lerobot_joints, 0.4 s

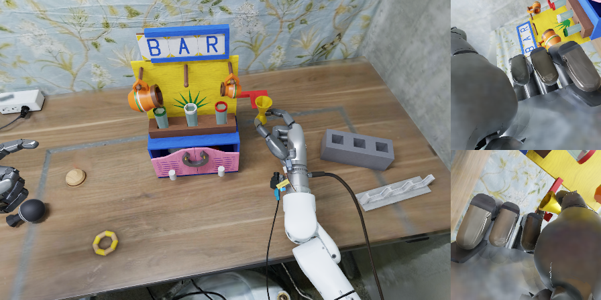R joints -71 -5 -9 -106 -12 6 -24, 583 -168 223, 78 62 0, -62 78 12, 24, tips -52 -144 234, -51 -178 235, -22 -139 139, -2 -145 133, 13 -153 127. L joints 90 45 -32 -115 -59 -2 -38, 410 289 398, -6 -98 20, 96 -11 -27, 74, tips -62 129 219, -64 219 219, -21 150 135, -3 156 125, 14 163 110. Camera 108 26 793, 57 -12 -82, -20 -98 0
{"right_j1.pos": -71.0, "right_j2.pos": -4.6, "right_j3.pos": -8.7, "right_j4.pos": -105.7, "right_j5.pos": -12.1, "right_j6.pos": 6.2, "right_j7.pos": -23.9, "right_grip.pos": 25, "right_thumb_x.pos": -51.6, "right_thumb_y.pos": -143.6, "right_thumb_z.pos": 234.4, "right_index_x.pos": -51.0, "right_index_y.pos": -178.0, "right_index_z.pos": 235.3, "right_middle_x.pos": -21.6, "right_middle_y.pos": -139.5, "right_middle_z.pos": 139.5, "right_ring_x.pos": -1.9, "right_ring_y.pos": -144.7, "right_ring_z.pos": 133.5, "right_little_x.pos": 12.7, "right_little_y.pos": -153.3, "right_little_z.pos": 126.5, "left_j1.pos": 90.0, "left_j2.pos": 45.0, "left_j3.pos": -32.3, "left_j4.pos": -114.9, "left_j5.pos": -59.3, "left_j6.pos": -1.8, "left_j7.pos": -37.5, "left_grip.pos": 78, "left_thumb_x.pos": -61.6, "left_thumb_y.pos": 128.7, "left_thumb_z.pos": 218.8, "left_index_x.pos": -63.9, "left_index_y.pos": 218.8, "left_index_z.pos": 219.3, "left_middle_x.pos": -20.6, "left_middle_y.pos": 150.5, "left_middle_z.pos": 135.3, "left_ring_x.pos": -2.9, "left_ring_y.pos": 156.5, "left_ring_z.pos": 125.4, "left_little_x.pos": 14.2, "left_little_y.pos": 163.4, "left_little_z.pos": 110.0}

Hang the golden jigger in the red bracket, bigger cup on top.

{"right_j1.pos": -69.0, "right_j2.pos": -4.6, "right_j3.pos": -8.5, "right_j4.pos": -104.0, "right_j5.pos": -11.8, "right_j6.pos": 6.1, "right_j7.pos": -23.6, "right_grip.pos": 0, "right_thumb_x.pos": -51.7, "right_thumb_y.pos": -143.4, "right_thumb_z.pos": 234.4, "right_index_x.pos": -51.0, "right_index_y.pos": -178.1, "right_index_z.pos": 235.3, "right_middle_x.pos": -21.6, "right_middle_y.pos": -139.5, "right_middle_z.pos": 139.5, "right_ring_x.pos": -1.9, "right_ring_y.pos": -144.7, "right_ring_z.pos": 133.5, "right_little_x.pos": 12.7, "right_little_y.pos": -153.3, "right_little_z.pos": 126.5, "left_j1.pos": 90.0, "left_j2.pos": 45.0, "left_j3.pos": -32.3, "left_j4.pos": -114.9, "left_j5.pos": -59.3, "left_j6.pos": -1.8, "left_j7.pos": -37.5, "left_grip.pos": 80, "left_thumb_x.pos": -61.6, "left_thumb_y.pos": 128.9, "left_thumb_z.pos": 218.8, "left_index_x.pos": -63.7, "left_index_y.pos": 218.4, "left_index_z.pos": 219.4, "left_middle_x.pos": -20.6, "left_middle_y.pos": 150.5, "left_middle_z.pos": 135.3, "left_ring_x.pos": -2.9, "left_ring_y.pos": 156.4, "left_ring_z.pos": 125.6, "left_little_x.pos": 14.2, "left_little_y.pos": 163.4, "left_little_z.pos": 110.0}
